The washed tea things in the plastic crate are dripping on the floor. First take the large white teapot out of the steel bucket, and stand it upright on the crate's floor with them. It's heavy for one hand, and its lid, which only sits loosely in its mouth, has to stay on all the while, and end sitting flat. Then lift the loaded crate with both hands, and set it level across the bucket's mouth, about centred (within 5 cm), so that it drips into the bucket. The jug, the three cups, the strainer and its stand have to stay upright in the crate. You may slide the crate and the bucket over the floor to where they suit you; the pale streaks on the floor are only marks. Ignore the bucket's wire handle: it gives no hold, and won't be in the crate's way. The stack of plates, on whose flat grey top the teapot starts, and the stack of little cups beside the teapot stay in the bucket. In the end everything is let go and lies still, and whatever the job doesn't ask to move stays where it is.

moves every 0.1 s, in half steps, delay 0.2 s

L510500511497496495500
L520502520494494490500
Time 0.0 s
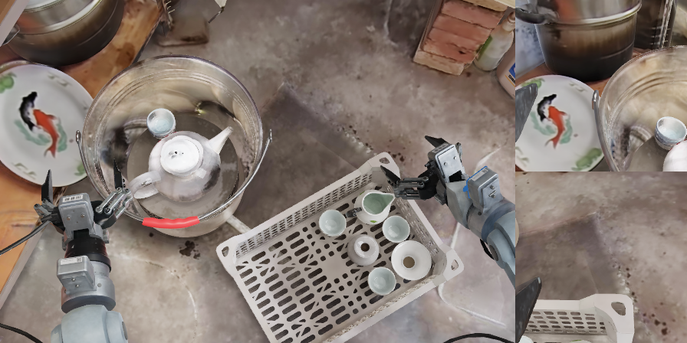C572 R568802357454557568583501556101e632740222 L432766341482526595598501518101e468761183

L534494529495494486500e493510533
L535494534495492486500e487508536
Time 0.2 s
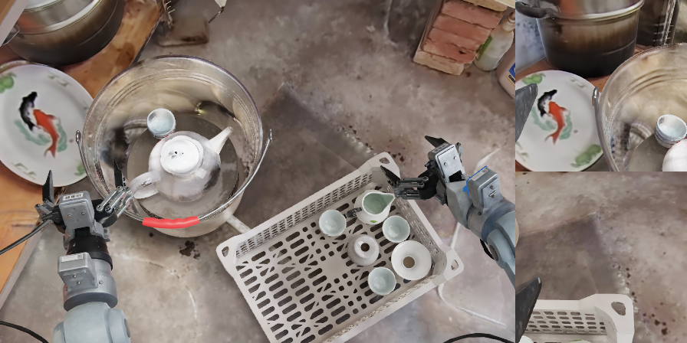C572 R568802357454557568583501556101e632740222 L433767342481529594598499520101e469761184

L546492539497494489500
L549494542497494487500
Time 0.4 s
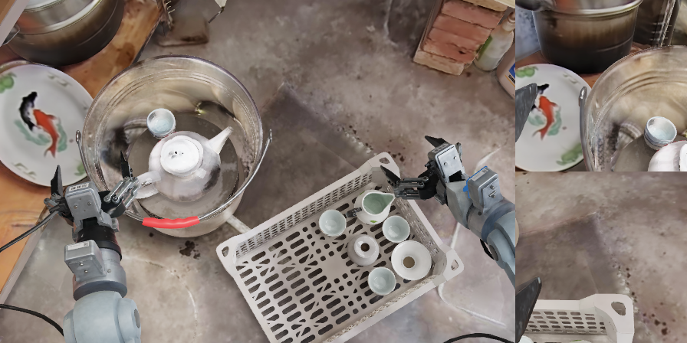C572 R568802357454557568583501556101e632740222 L435767345479531593597494524101e469762188

L551500544497494487495e511510552
L550500546497492487495e501508552
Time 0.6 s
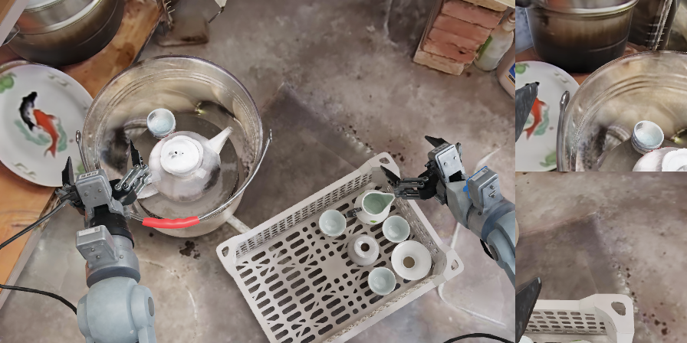C572 R568802357454557568583501556101e632740222 L440766348478534592596490526101e471764193

L554502547494496490492
L557500550496498491494
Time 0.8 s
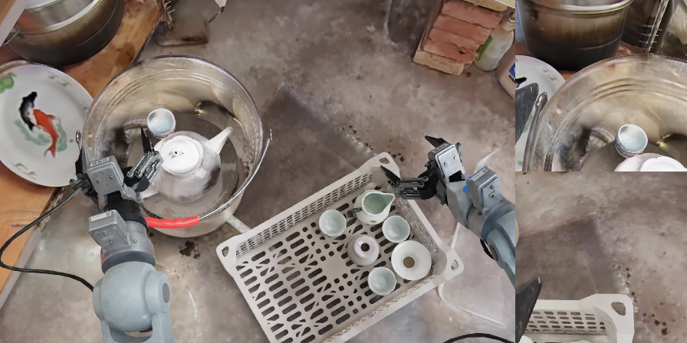C572 R568802357454557568583501556101e632740222 L444766353477536591594485530099e473765198

L553502551496496493492
L553508551493498494494e497500559
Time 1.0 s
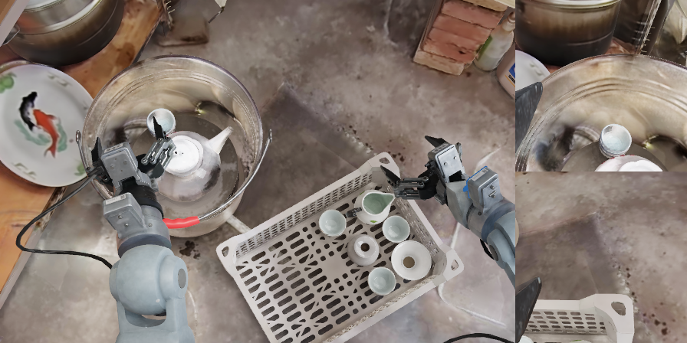C572 R568802357454557568583501556101e632740222 L451766359477538590593481532094e476765206

L554506553493500496491e476500560
L550506552494502500494
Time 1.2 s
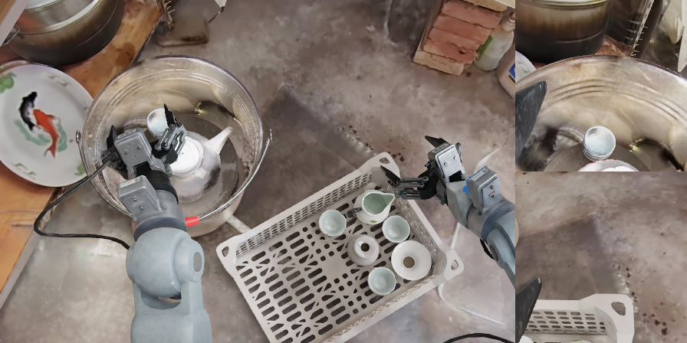C572 R568802357454557568583501556101e632740222 L455767363477540588592480533091e477766210

L554508553494506500491
L553512551491506502494e471490565
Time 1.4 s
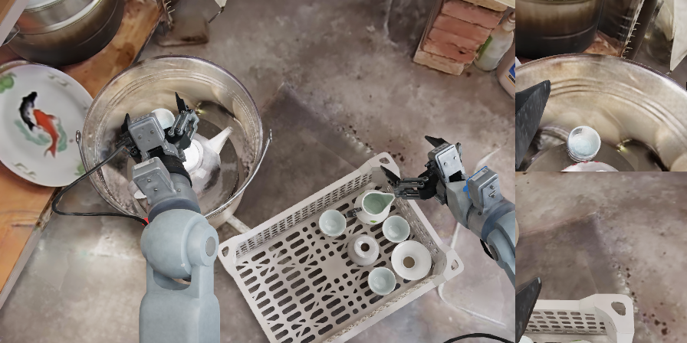C572 R568802357454557568583501556101e632740222 L461767369477543587592480534085e475765218

L547510551491508504491e466488566
L545508551492510506494
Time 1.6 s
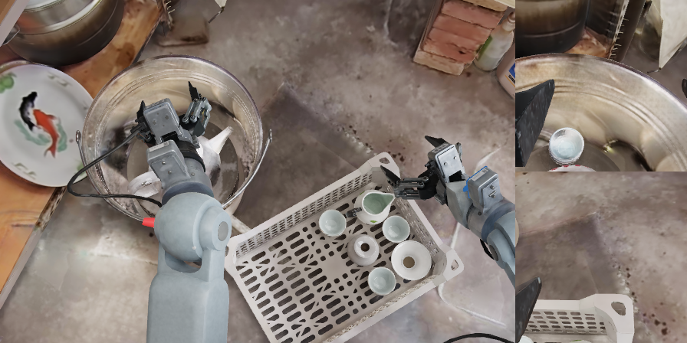C572 R568802357454557568583501556101e632740222 L467768374479546586592481533080e473764224

L541510548490510508492
L544512546490512508494e467480562
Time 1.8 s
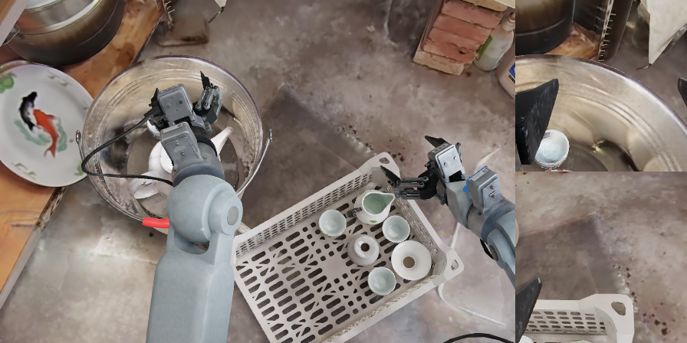C572 R568802357454557568583501556101e632740222 L470769378480547586594483531076e471763229

L539510547491516510491e456476559
L532512543493518513494
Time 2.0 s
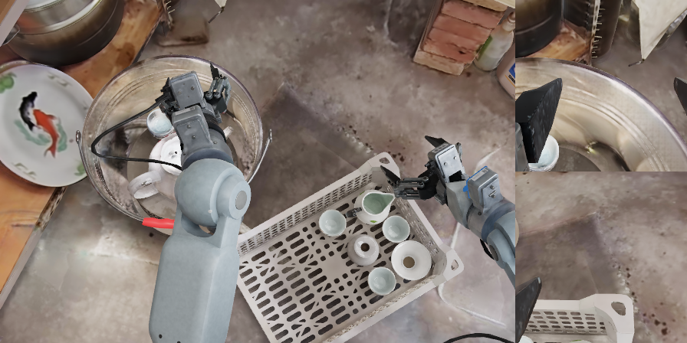C572 R568802357454557568583501556101e632740222 L475770383483550585595486528072e470762235

L533512540493518513491
L530514537493520513494
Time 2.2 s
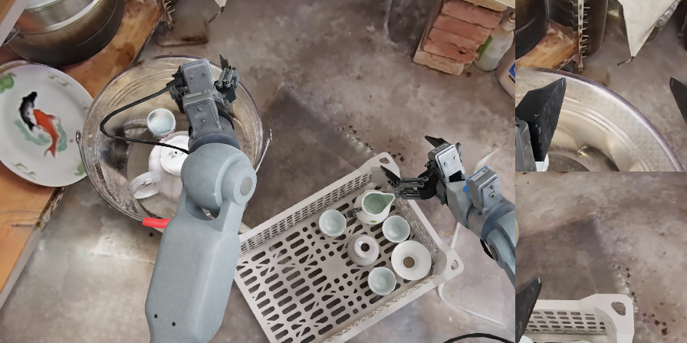C572 R568802357454557568583501556101e632740222 L479770388486552585597490522067e466760241

L526512534493522511491e426458553
L521512532493522513494e426452553
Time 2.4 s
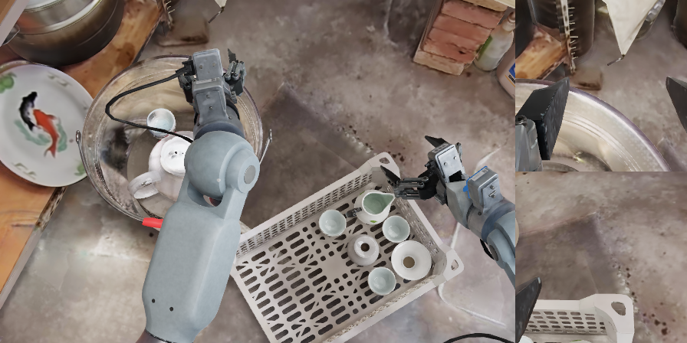C572 R568802357454557568583501556101e632740222 L483772391490553584599494516063e462757246

L517508529495524513492
L518510525495524513494
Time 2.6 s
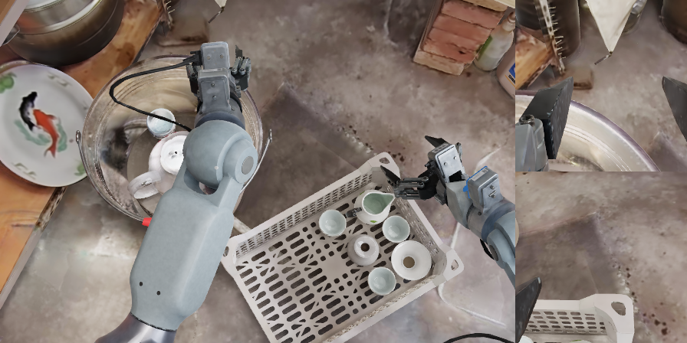C572 R568802357454557568583501556101e632740222 L486773395495555583600497507058e455753251

L509512521493524513491e435442543
L508510518493526513494e433436543
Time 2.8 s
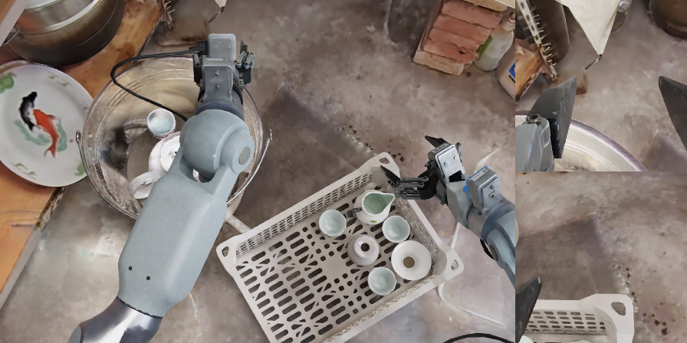C572 R568802357454557568583501556101e632740222 L489774398501557582600501498054e449748256

L498506516495526513500
L499510510493526511500
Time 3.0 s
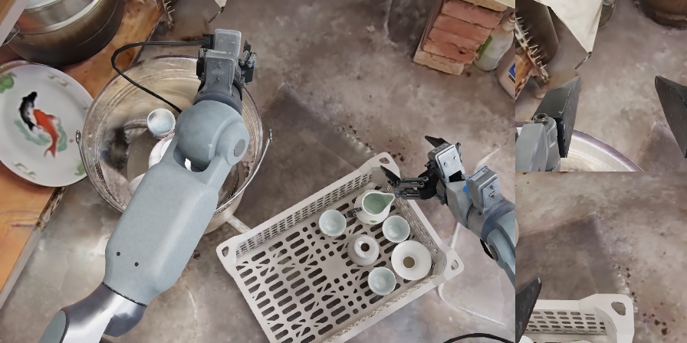C572 R568802357454557568583501556101e632740222 L491775399506559580599505489049e443742260

L493512504491526510500e448432532
L487510501491526512500e448424532
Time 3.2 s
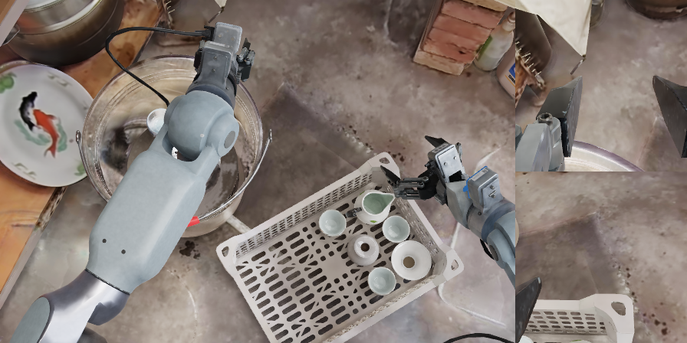C572 R568802357454557568583501556101e632740222 L492775400512561578597508478047e437736264

L482506499491524512500
L485508494489524512500
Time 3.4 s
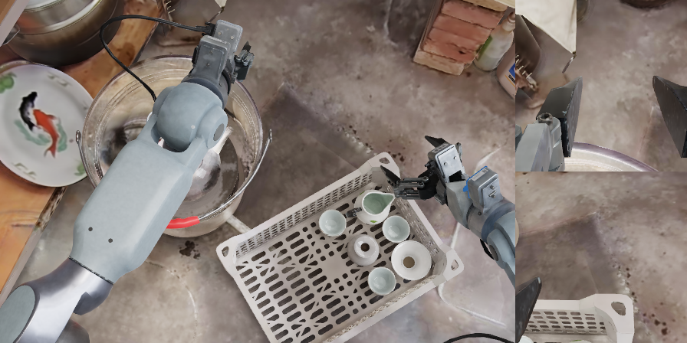C572 R568802357454557568583501556101e632740222 L492777400518564574594510468047e432730266

L476512490488524513500e464424526
L471512486487522511500e467418524
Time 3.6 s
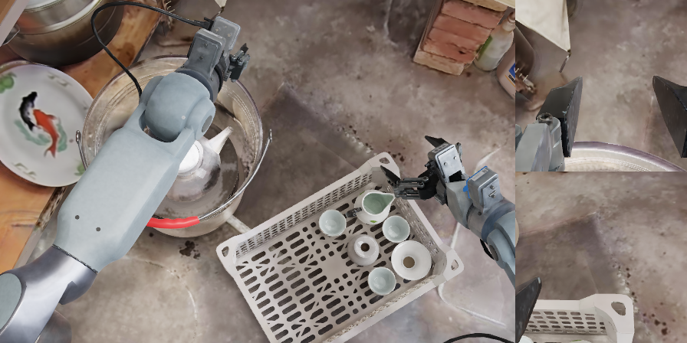C572 R568802357454557568583501556101e632740222 L491777400523568570590511459047e428723269

L465510483486520513500
L464510478486520513500
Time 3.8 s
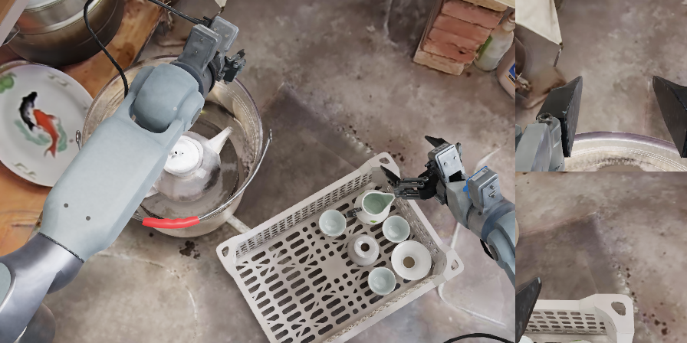C572 R568802357454557568583501556101e632740222 L490779398527572564586512450047e425716272

L464512472484520512500
L458514471484518514500e485426517
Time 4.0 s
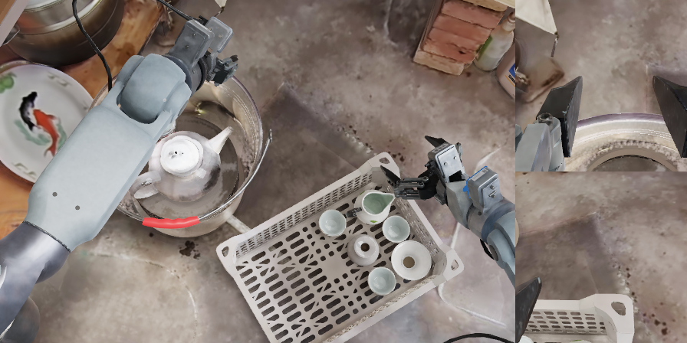C572 R568802357454557568583501556101e632740222 L488780396529576558581513443047e423709273

L455514466484516514500e488422515
L452514463484516514500
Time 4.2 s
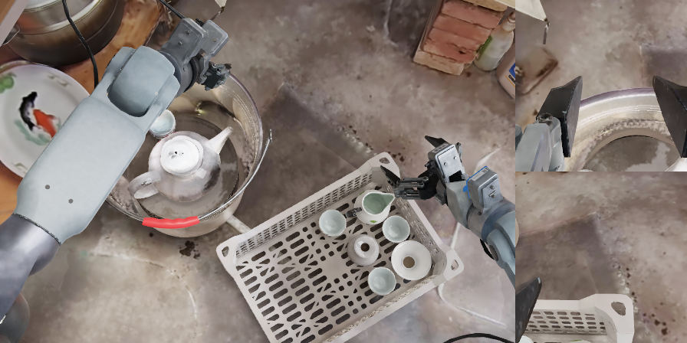C572 R568802357454557568583501556101e632740222 L485781392530580551576512436047e421704275

L451518458484512514500
L453518457484512514500
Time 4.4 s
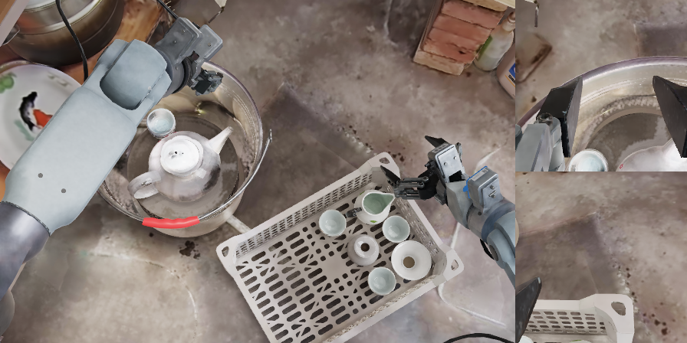C572 R568802357454557568583501556101e632740222 L481782388530585544571511430047e420696276

L455518451484512514500e496444507
L453518451484510514500e498440508
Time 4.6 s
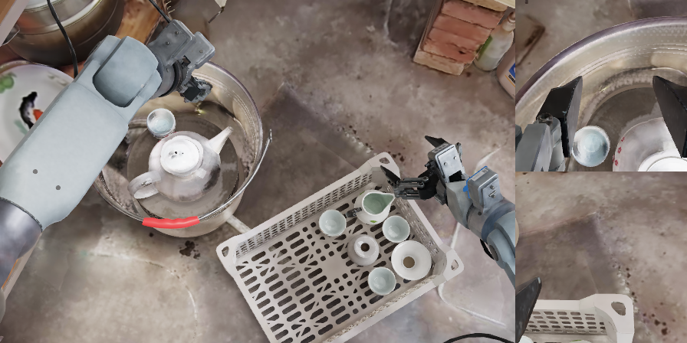C572 R568802357454557568583501556101e632740222 L476785382527590535566510425047e419691277

L452520446484510514500
L459520444486510515500
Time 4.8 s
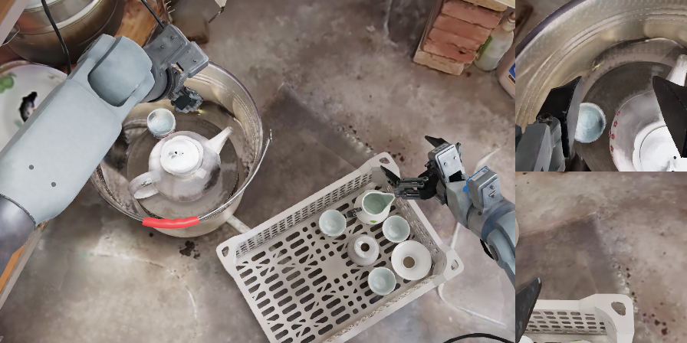C572 R568802357454557568583501556101e632740222 L473786378525592531564509423047e419687277

L459522442486508515500
L461522442486508513500e501460502
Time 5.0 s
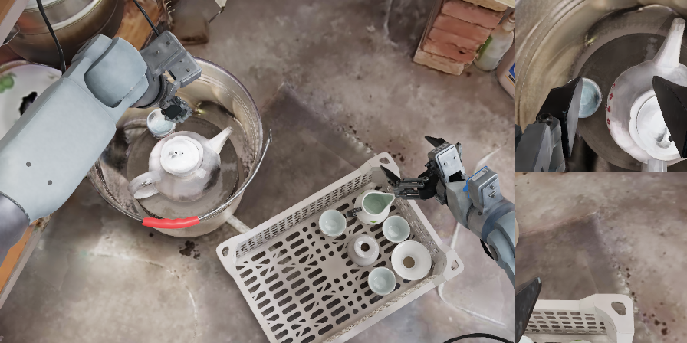C572 R568802357454557568583501556101e632740222 L468788373521595525560507420047e419683277

L463524443487506511500e503456503
L461524444488506513500
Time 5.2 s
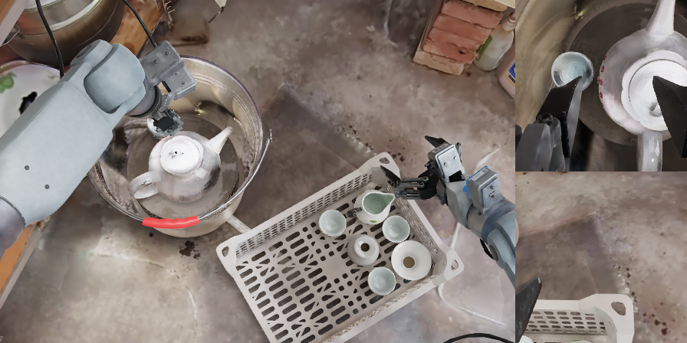C572 R568802357454557568583501556101e632740222 L465791366517597519558506419047e418680277

L470522447489506512500
L475520452489506510500
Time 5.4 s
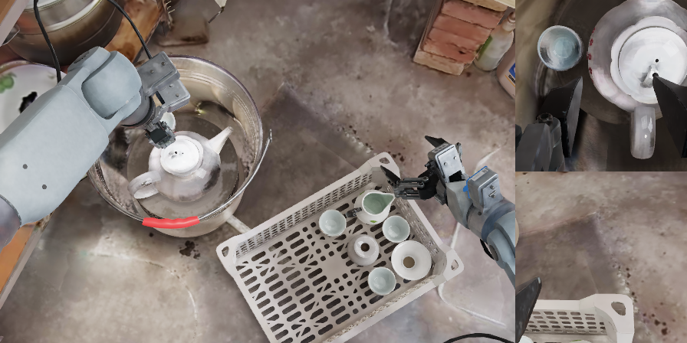C572 R568802357454557568583501556101e632740222 L461793361513598515556505417047e418677277

L481512468494504507500e513468507
L484510473495502505500e518462511
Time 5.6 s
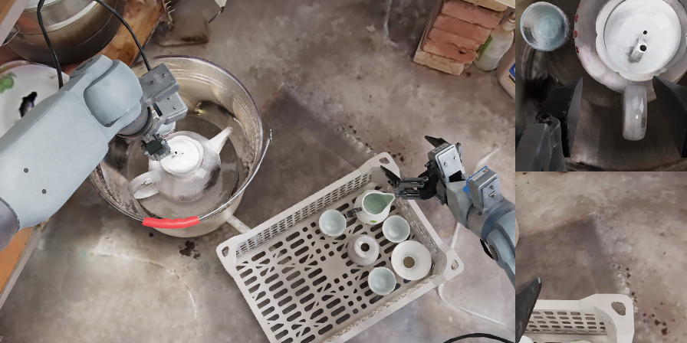C572 R568802357454557568583501556101e632740222 L458795356510599510554503416047e418675277

L481510477494502507500
L485510479494502507500
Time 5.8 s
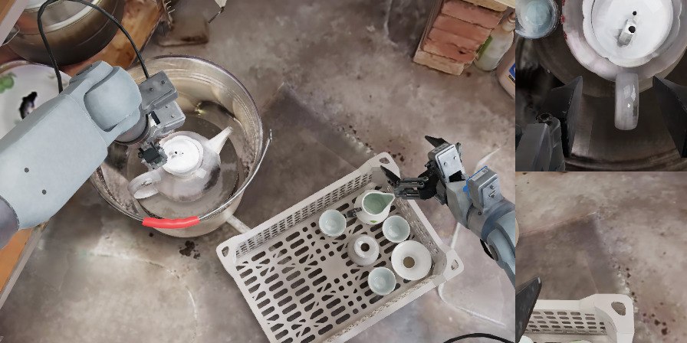C572 R568802357454557568583501556101e632740222 L457797353509599508553502415047e419672278

L490508481497502505500
L494504490e520472511
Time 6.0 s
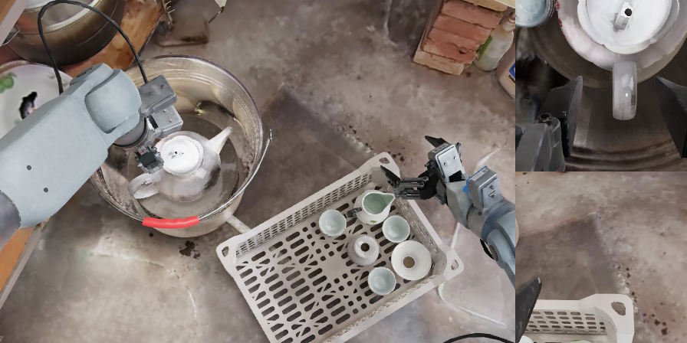C572 R568802357454557568583501556101e632740222 L455798350506600505552501415047e420670279

L492504490498500501500e525466515
L486502490497502505500
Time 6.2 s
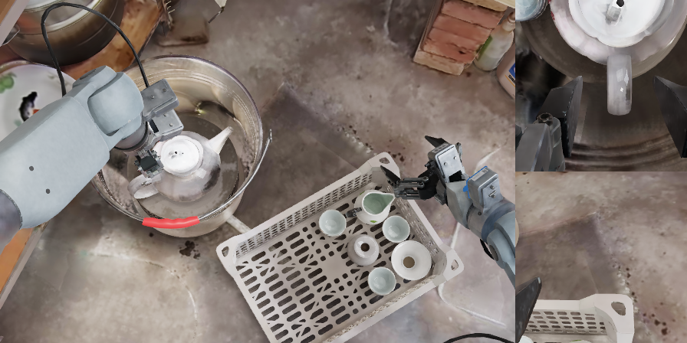C572 R568802357454557568583501556101e632740222 L455799348506600505552501415047e422668279

L487506488497500505500
L491506487495500505500
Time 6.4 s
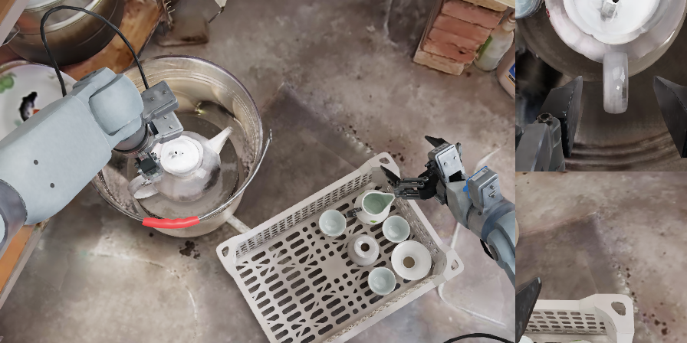C572 R568802357454557568583501556101e632740222 L454799348505600504552501415047e424666280

L493506488e524480512
L493502496e520480511
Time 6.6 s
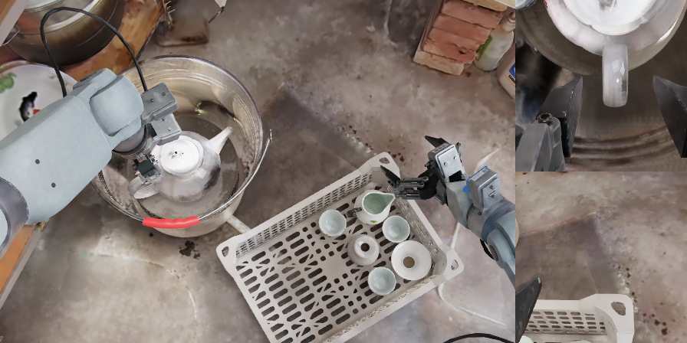C572 R568802357454557568583501556101e632740222 L453799347503600503552500415047e424666281

L487498501
L496500501
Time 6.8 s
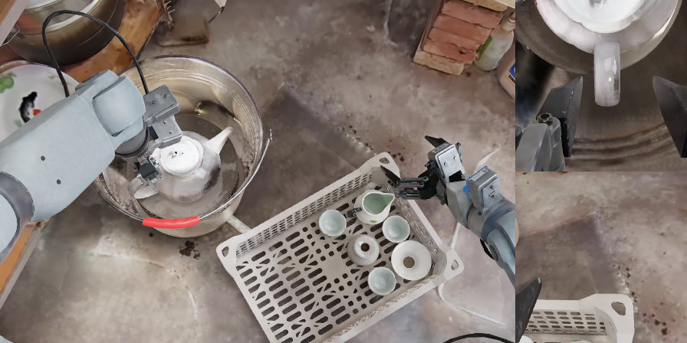C572 R568802357454557568583501556101e632740222 L453800346503600501552500414047e426664282

hold
hold
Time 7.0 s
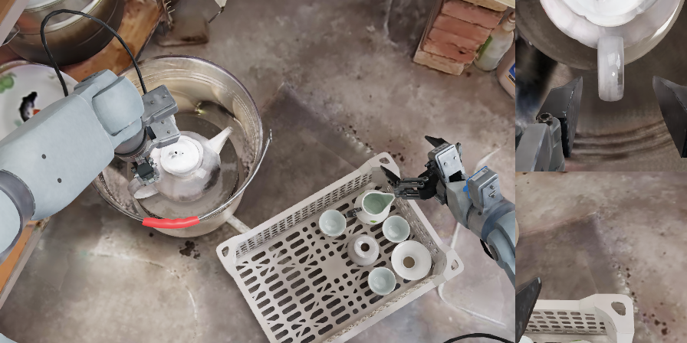C572 R568802357454557568583501556101e632740222 L452800346502600501552500414047e427663282

L499518502498500501500
L499536504495498505500
L498552501495498505500
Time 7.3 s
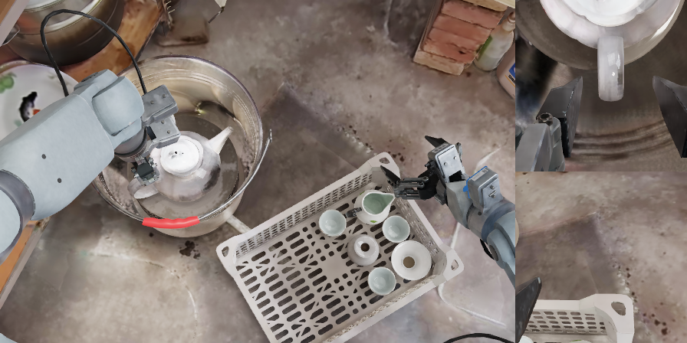C572 R568802357454557568583501556101e632740222 L452800346502600501552500414047e427664283

L495558503495498503500
L494560500
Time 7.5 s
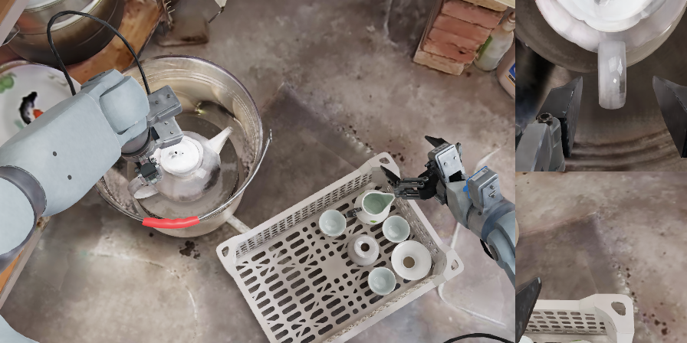C572 R568802357454557568583501556101e632740222 L453804346501600499552499415047e430667285

L496558501
L496550501e516536510
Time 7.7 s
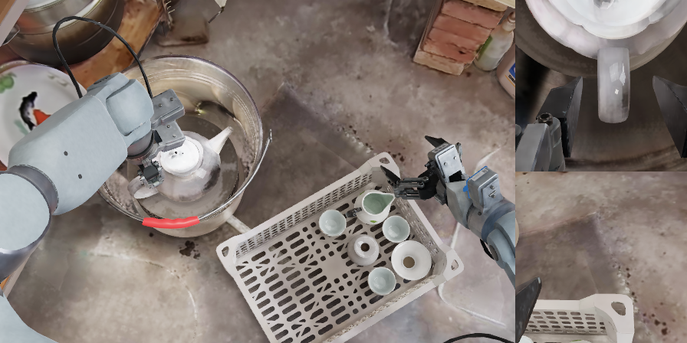C572 R568802357454557568583501556101e632740222 L453810346500600498553498415047e432672286

L496546501e516532508
L495536503
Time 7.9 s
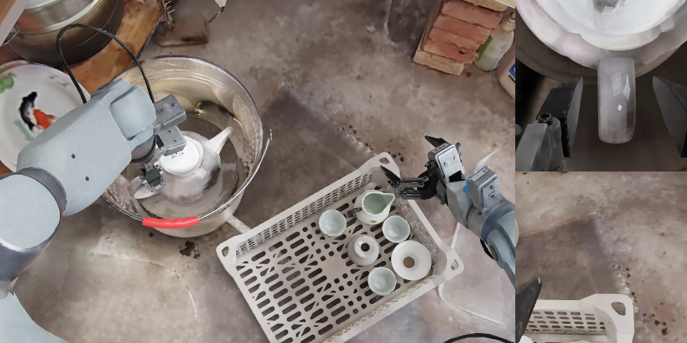C572 R568802357454557568583501556101e632740222 L453817346500600497553498415047e434677288

L496528501
L498516501
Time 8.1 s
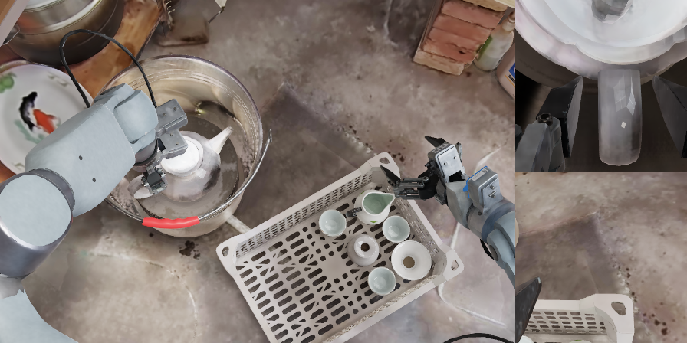C572 R568802357454557568583501556101e632740222 L453820346500600497553498415047e435679288

L498510501
L498504501501500502460
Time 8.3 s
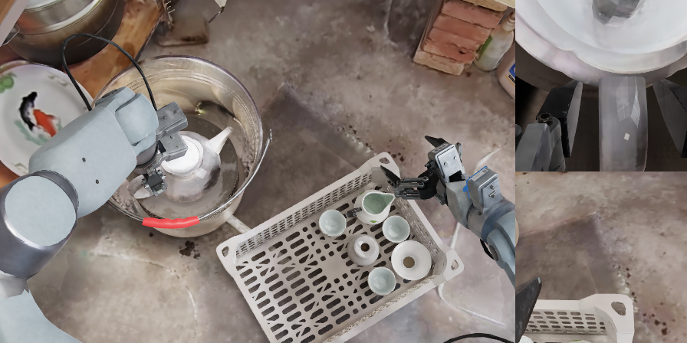C572 R568802357454557568583501556101e632740222 L452823346500600497553498415047e435681289

L498502501501500502460
L502500499500500500465
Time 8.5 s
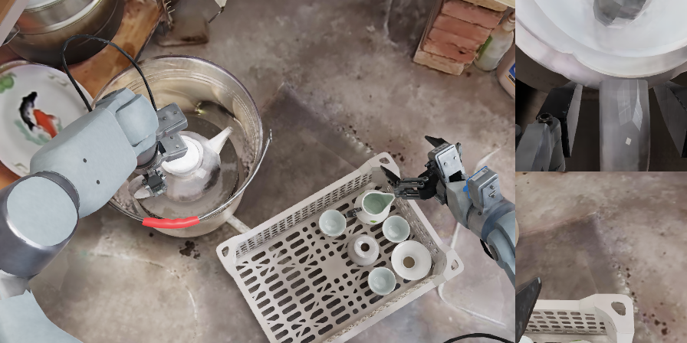C572 R568802357454557568583501556101e632740222 L452823346500600498553498415041e435682289

L502500501500500500479
L502500501500500500479
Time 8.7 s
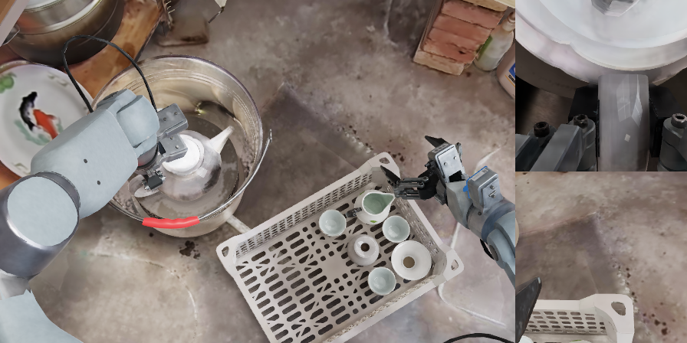C572 R568802357454557568583501556101e632740222 L452824346499600498553499415022e436682289

L502500501500500500479
L502482501501502498490
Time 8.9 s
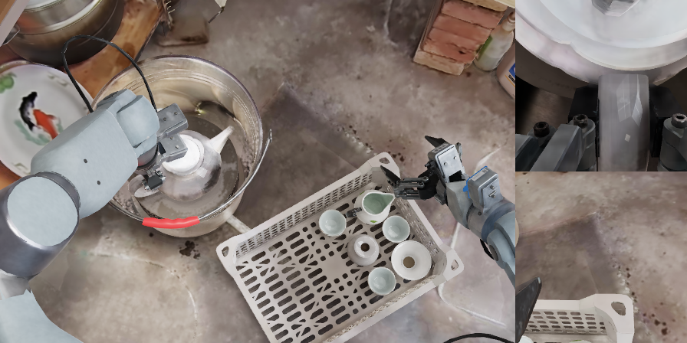C572 R568802357454557568583501556101e632740222 L452824346499600498553499415022e435682289

L502466501
L499440504503502497490
L498422508505502497490
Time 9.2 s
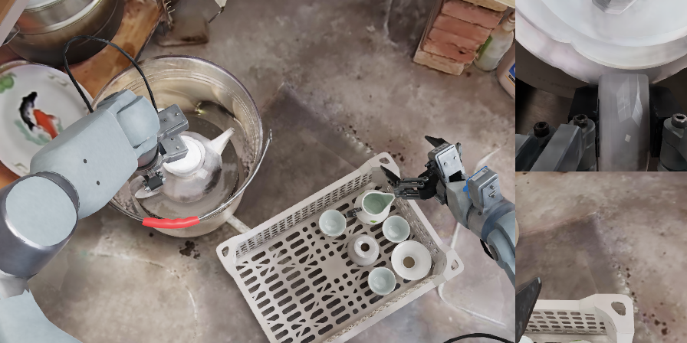C572 R568802357454557568583501556101e632740222 L452821345500600497552498415022e434679288

L500410506505504495490
L507404506506506493490
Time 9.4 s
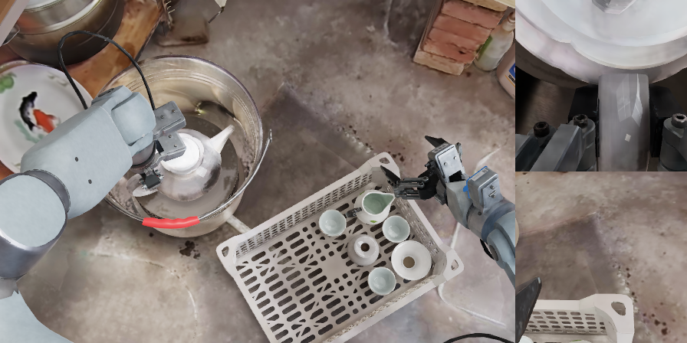C572 R568802357454557568583501556101e632740222 L452816345500600498552498414022e433676287

L505402505505506495490
L504402507505504495490
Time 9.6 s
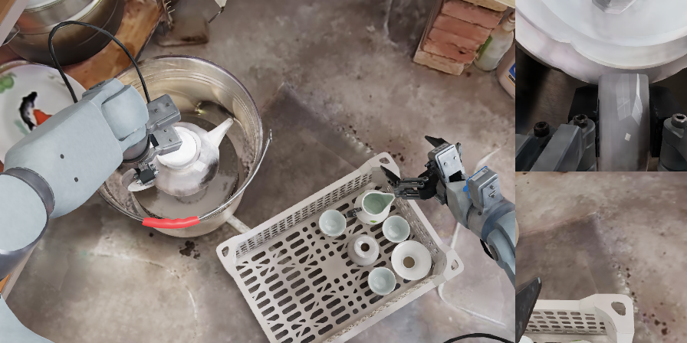C572 R568802357454557568583501556101e632740222 L452805345502600500550499413022e430667284

L506408508505504495490
L502414507505504495490
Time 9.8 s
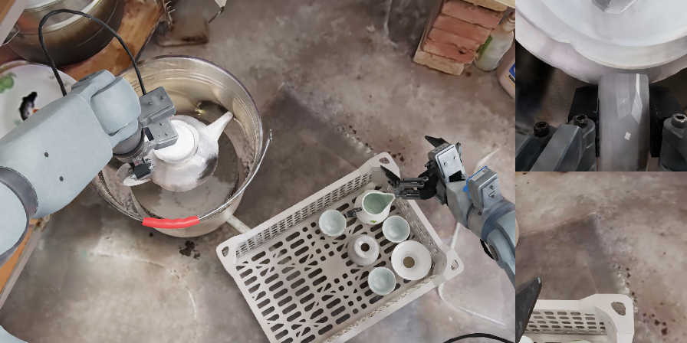C572 R568802357454557568583501556101e632740222 L452798345503600501549499413022e428661282

L502432507503504495490
L502446507
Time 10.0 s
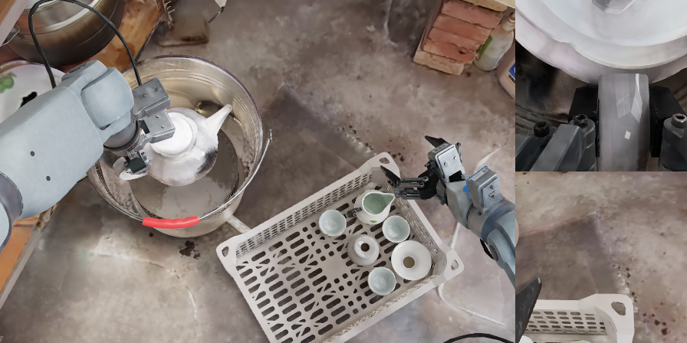C572 R568802357454557568583501556101e632740222 L452790345505600502548499412022e426655280

L502470507
L502486507e505484497
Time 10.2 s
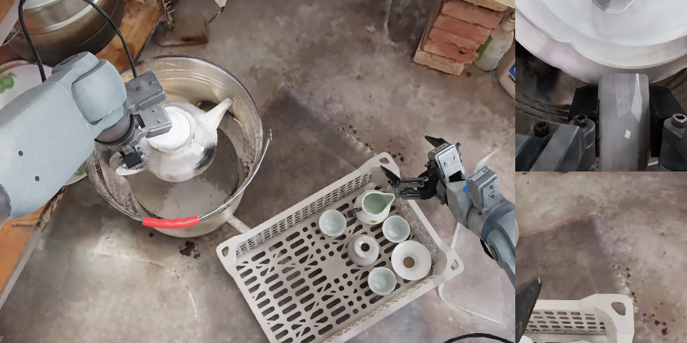C572 R568802357454557568583501556101e632740222 L452784345506600502547499412022e425652278

L501494504e504490499
L500492506
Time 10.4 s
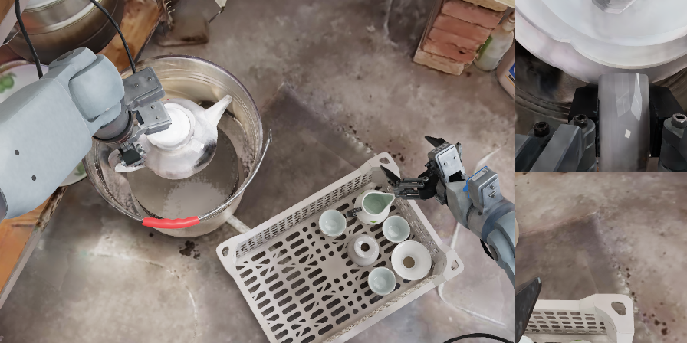C572 R568802357454557568583501556101e632740222 L452782346507600502547499412022e426650277

L500492506
L502494507
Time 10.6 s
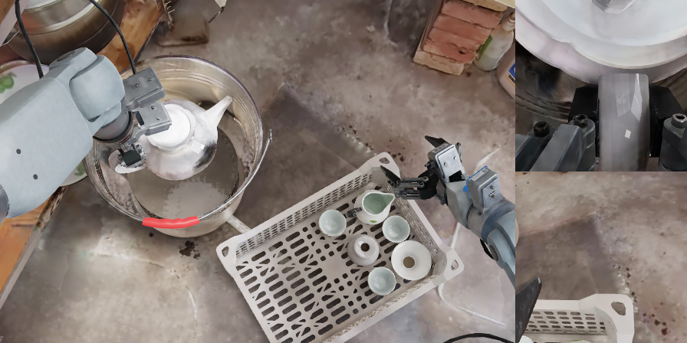C572 R568802357454557568583501556101e632740222 L452782345506600502547499412022e426649277

L503494505
L501494504
L501494504
L501496504
L501496504
L501496504
L501496504
L501496504
L501496504
L501496502
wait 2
